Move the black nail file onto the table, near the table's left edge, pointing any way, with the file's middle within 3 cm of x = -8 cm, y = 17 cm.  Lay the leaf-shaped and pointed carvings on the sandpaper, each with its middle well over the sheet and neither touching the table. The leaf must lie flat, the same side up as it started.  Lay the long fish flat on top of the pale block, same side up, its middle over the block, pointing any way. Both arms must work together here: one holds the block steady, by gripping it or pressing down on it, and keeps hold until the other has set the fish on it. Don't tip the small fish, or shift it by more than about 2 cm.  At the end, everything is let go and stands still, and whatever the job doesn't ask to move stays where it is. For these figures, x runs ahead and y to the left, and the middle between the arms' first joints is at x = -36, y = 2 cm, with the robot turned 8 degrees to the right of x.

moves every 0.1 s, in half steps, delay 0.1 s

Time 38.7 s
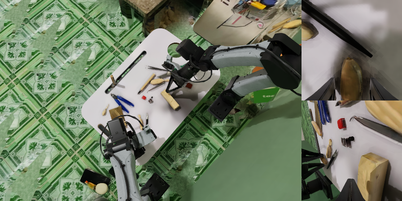C575 R517705317435558451545581537000 L487715263519597512555499417039

L494520491489496497500
L500500500500500500500
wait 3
L497500500500498500495
L497500500500498500495
L499500499500498500494
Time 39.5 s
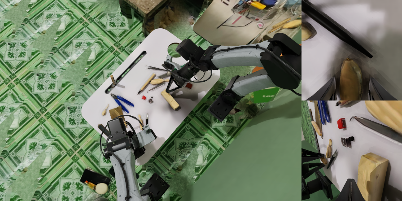C575 R517705317435558451545581537000 L487716263519597511555498417037

L499500499500500500494
L499500499500500500494
L499500499500498500494
L499500499500498500494
L497500500500498500494
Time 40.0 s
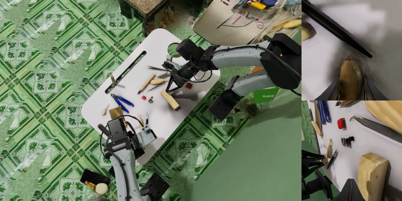C575 R517705317435558451545581537000 L487716263519597511555499417026

L497500500500500500494
L497500500500500500494
L499500501500500500495
L499500501500500500495
L499500501500498500507
hold
